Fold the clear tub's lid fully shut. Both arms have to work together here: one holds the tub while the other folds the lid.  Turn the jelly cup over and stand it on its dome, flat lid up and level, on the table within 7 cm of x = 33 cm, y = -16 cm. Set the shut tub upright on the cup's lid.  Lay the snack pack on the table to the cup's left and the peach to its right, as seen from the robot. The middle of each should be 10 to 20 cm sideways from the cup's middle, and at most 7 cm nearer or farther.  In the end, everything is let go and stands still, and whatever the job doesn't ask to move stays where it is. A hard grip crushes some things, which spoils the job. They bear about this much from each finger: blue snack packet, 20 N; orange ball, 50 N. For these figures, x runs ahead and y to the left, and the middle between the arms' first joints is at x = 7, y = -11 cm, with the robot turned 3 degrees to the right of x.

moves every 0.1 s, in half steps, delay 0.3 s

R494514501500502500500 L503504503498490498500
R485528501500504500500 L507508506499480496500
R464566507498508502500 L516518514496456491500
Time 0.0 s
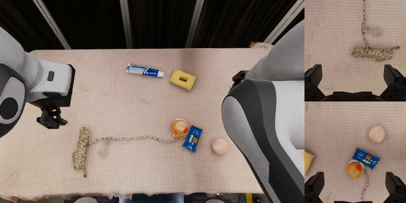C567 R557627298502600505503505400085e557547176 L434629299502600502500502400084e431546179

R449592510498512502500 L521524519495434487500
R440616512498516502500 L526530522491422486500
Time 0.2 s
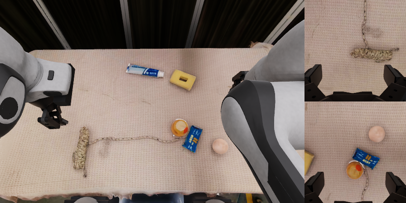C567 R556629298502600505502505400085e557546177 L435629299503600502507502400084e431546180

R438620511500516500500 L528528524487418485500
R436620511500516502500 L530530523485418485500
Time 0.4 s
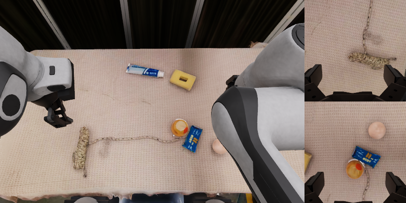C567 R551639298502600503498503400085e557545181 L437632301508600501531499405084e433545182

R436620513498516502500 L529530527483418484500
R440614514498516502500 L526528522483424486500
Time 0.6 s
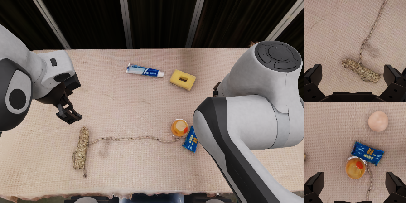C567 R545651299502600503491503400085e556542189 L440635303513599500559492419084e435543186

R440610514498516502500 L526524520483432486500
R451584510500512502500 L519516516488452491500
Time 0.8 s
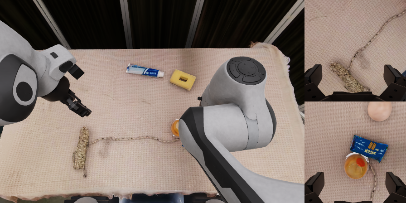C567 R540660300501600502487502401085e555540197 L442637305518598499575486436084e436542190

R465562509500508500500 L512512511491472494500
R486524507 L505504505495488497500
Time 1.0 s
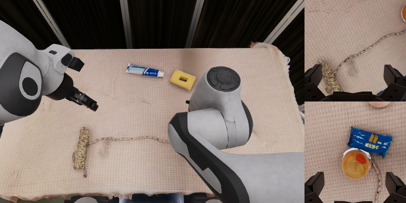C567 R534672301501600501481501402085e553538210 L444640306523597498589478460084e437541194

R497506503
R502496502
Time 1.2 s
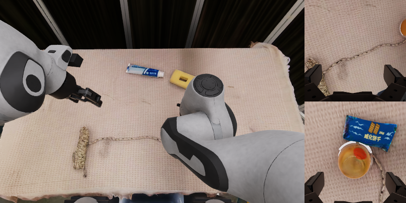C567 R529681301500600500477500403085e551539220 L446642308526596498593474475084e438540196

hold
hold
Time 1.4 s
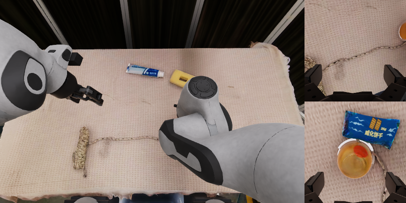C567 R528683302501600500476501403085e551539224 L446642308527596497594473478084e438540197

hold
R500516500
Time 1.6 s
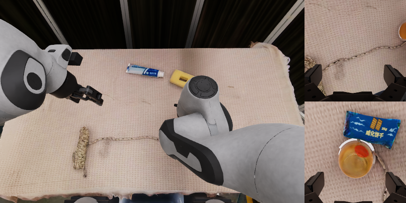C567 R528683302501600500476501403085e551539224 L447642308527596497594473478084e438540197

R500530500
R498562502
R497580503
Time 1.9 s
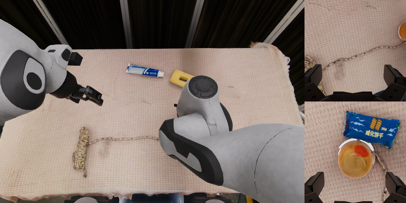C567 R528683302501600500476500403085e551539225 L447642308527596497594473478084e438540197

R497576503
R501560506
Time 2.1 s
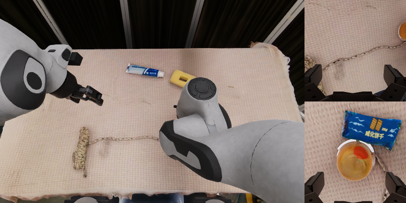C567 R528688302501600500476500403085e551540231 L447642308527596497594473478084e438540198

R501530506
R498516502
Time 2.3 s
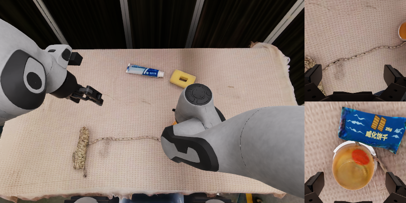C567 R528695301501600500476500403085e551542238 L447642308527596497594473478084e438540198

R498504502500500500460
R500502502500500500460
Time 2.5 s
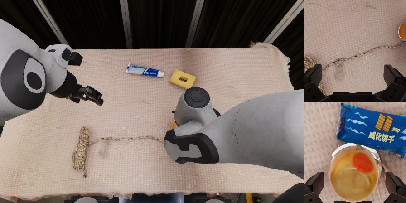C567 R528700302501600500476500403085e551544244 L447642308527596497594473478084e438540198

R502502502500500500460
R500502500500500500460
